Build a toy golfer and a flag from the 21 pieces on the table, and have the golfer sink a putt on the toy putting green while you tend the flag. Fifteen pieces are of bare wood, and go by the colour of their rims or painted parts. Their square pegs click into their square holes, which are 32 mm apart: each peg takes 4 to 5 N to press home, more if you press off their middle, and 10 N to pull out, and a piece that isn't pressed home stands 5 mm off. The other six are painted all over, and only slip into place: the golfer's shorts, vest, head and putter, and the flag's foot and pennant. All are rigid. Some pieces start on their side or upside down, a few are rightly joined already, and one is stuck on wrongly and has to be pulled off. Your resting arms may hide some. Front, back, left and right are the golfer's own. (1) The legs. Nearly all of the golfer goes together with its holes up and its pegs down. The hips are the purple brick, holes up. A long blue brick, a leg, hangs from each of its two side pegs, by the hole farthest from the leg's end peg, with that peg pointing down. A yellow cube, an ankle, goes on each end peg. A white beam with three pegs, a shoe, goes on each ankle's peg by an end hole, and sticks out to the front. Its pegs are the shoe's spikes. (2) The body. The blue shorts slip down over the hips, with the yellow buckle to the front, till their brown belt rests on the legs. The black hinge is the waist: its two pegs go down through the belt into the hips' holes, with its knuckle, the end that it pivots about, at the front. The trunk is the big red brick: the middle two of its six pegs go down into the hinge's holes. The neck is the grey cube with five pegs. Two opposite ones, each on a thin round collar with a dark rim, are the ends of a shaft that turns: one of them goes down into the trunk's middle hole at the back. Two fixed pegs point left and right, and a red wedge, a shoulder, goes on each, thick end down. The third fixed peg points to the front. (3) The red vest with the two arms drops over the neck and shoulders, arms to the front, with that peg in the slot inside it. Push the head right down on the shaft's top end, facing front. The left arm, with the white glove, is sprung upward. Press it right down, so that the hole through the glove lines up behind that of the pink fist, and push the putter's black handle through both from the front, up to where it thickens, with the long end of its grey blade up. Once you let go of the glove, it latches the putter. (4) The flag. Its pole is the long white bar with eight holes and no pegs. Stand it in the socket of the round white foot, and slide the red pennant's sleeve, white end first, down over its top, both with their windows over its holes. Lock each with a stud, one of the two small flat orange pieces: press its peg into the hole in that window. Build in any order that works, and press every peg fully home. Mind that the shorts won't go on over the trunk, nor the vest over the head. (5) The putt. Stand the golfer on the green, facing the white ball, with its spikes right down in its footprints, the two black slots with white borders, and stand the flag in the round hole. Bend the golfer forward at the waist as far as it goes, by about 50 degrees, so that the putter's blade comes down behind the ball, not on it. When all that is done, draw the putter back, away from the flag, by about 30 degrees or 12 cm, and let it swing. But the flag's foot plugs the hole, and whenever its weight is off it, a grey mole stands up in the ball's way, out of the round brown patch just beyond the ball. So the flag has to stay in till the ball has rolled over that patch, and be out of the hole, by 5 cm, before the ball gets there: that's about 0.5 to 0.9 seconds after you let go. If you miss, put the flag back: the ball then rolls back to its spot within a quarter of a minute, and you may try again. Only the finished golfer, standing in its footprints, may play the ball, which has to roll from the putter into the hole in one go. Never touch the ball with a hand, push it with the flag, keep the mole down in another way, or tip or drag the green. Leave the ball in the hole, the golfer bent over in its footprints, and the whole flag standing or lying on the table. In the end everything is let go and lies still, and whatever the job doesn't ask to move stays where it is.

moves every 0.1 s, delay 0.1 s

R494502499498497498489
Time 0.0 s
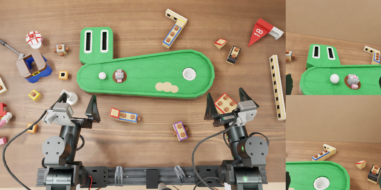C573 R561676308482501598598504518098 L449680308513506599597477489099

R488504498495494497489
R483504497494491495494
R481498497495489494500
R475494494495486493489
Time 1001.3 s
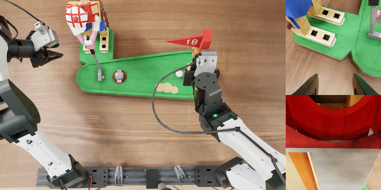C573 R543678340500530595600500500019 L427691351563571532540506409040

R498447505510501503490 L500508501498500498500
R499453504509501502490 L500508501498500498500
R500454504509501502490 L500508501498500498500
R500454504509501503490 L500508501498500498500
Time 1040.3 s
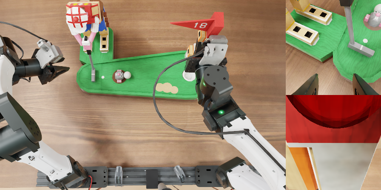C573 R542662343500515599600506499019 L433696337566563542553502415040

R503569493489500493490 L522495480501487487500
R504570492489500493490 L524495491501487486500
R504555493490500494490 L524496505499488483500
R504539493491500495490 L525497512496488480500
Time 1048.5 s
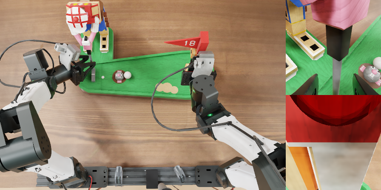C573 R543686342501527596600500499019 L453699346571539558568480430040

R503526495494500497490
R504527493493500496490
R504527492493500496490
R504529491492500496490
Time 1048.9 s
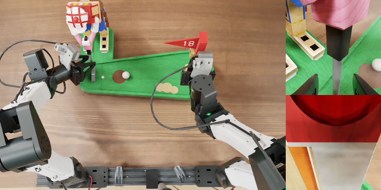C573 R543688342501528596600499499019 L453699346571539558568480430040

R504531490492500496490
R505529490492500496490
R505529490492500496490
R505529490492500496490
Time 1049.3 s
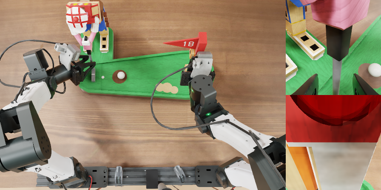C573 R543688342501528596600499499019 L453699346571539558568480430040

R505529490492500496490
R505529490492500496490
R505529490492500496490
R505529490492500496490
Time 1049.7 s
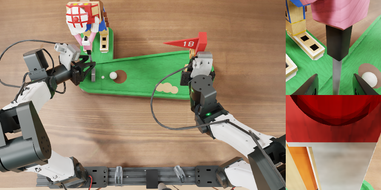C573 R543688342501528596600499499019 L453699346571539558568480430040

R504528491492500496490
R504527492492500496490
R504527492492500496490
R504527492492500496490
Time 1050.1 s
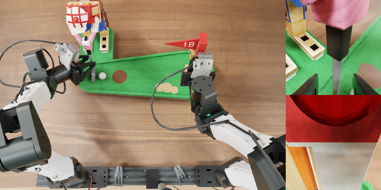C573 R543688342501528596600500499019 L453699346571539558568480430040

R504527492492500495490
R504527492492500495490
R504527492491500496490
R504527492492500496490
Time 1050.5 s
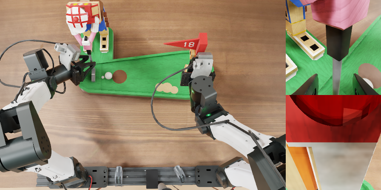C573 R543688342501528596600500499019 L453699346571539558568480430040

R504526492492500496490
R504527492492500495490
R504527492492500495490
R504527492491500496490
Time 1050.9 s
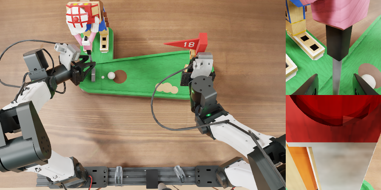C573 R543688342501528596600500499019 L453699346571539558568480430040

R504527492491500496490
R504526492492500496490
R503526492492500496490
R504527492492500496490
R504527492492500495490
